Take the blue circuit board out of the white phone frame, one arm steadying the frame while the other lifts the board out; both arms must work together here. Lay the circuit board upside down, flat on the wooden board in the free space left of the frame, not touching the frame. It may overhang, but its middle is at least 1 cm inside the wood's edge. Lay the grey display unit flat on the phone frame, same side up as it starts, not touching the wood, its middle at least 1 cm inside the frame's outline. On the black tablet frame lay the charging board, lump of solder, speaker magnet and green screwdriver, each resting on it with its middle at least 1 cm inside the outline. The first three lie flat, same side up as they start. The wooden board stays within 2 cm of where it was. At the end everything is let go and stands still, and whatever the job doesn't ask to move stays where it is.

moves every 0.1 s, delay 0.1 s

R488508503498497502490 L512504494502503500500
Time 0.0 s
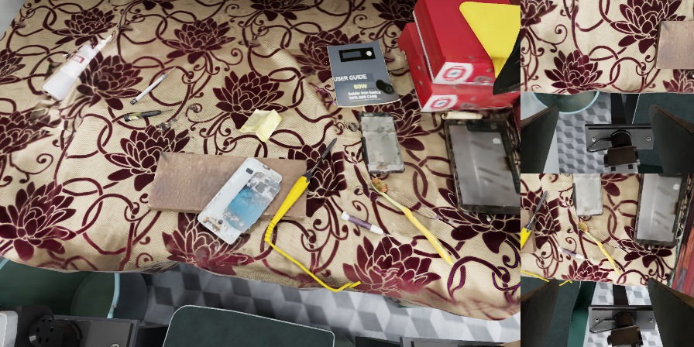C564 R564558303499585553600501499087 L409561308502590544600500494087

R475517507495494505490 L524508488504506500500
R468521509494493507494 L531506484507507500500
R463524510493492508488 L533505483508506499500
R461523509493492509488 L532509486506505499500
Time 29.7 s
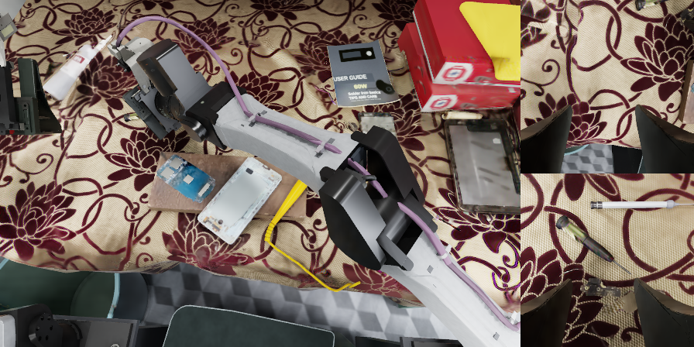C564 R440626346432550553561499579060 L405597319502584554600499498061

R499525495498500498500
R501524494497500497500
R501521495497500497500
R501520495497500497500
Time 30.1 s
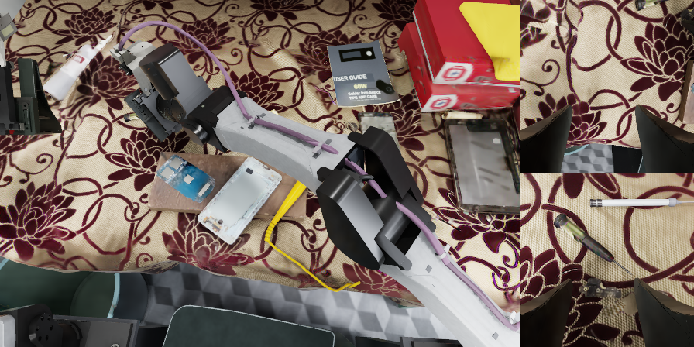C564 R439628346432550554561499579060 L405597319502584554600499498061

R500520495497500497500
R500519495497500497500
R501516496498500498500
R500506498
R499501498
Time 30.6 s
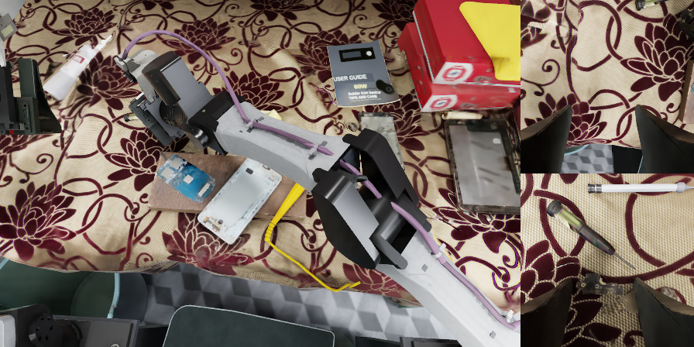C564 R440633345433553552561499579060 L405597319502584554600499498061

R500501498
hold
R500501498
R500501498
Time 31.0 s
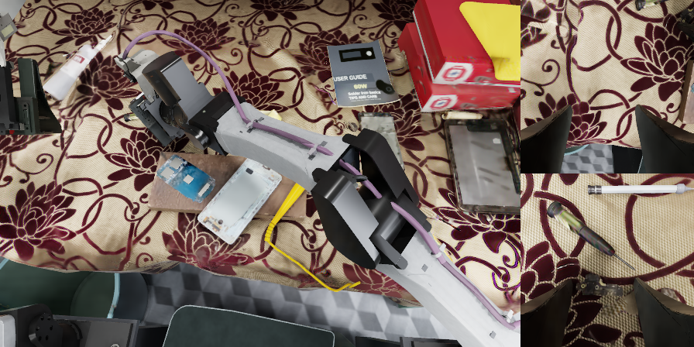C564 R440633345433552553561499579060 L405597319502584554600499498061

R500501498
R500501498
R500501498
R500501498
R500501498
R500501498
R500501498
R500501498
R500501498
R501501497
R503500496
R502501497
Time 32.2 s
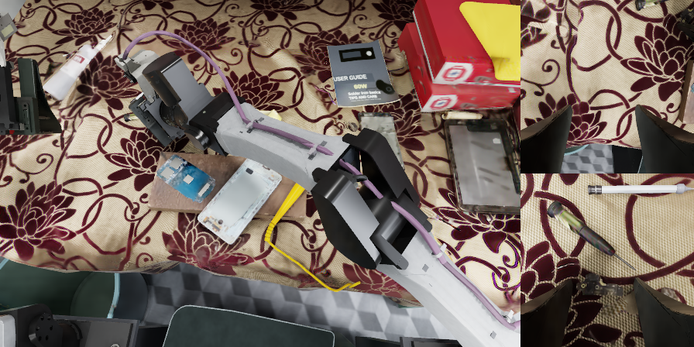C564 R440633345433552553561499579060 L405597319502584554600499498061

R501501498
hold
hold
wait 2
R501501500499500500460
